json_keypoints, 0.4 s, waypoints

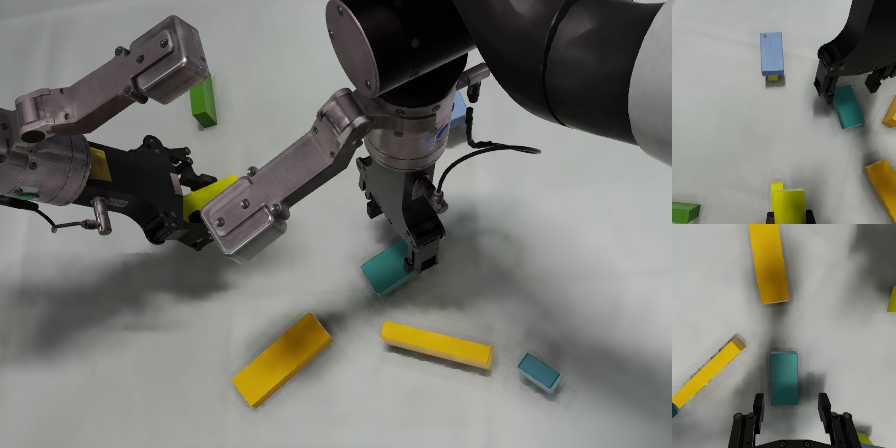R 376 -57 60, -16 22 -96, 81 59 0, 51. L 395 110 78, 16 -38 -91, -91 -41 1, 29. Camera 154 -199 710, 32 27 -91, 10 -96 -25
{"right": {"points": [394.8, -82.8, 175.9, 347.4, -77.9, 60.2, 404.9, -35.7, 60.4]}, "left": {"points": [374.9, 155.8, 187.2, 372.0, 99.9, 78.3, 417.2, 120.0, 78.0]}}

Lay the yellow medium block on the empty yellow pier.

{"right": {"points": [395.6, -83.8, 175.4, 348.2, -78.7, 59.6, 405.7, -36.7, 59.8]}, "left": {"points": [389.1, 150.7, 170.5, 392.5, 97.7, 61.2, 427.0, 113.5, 61.2]}}
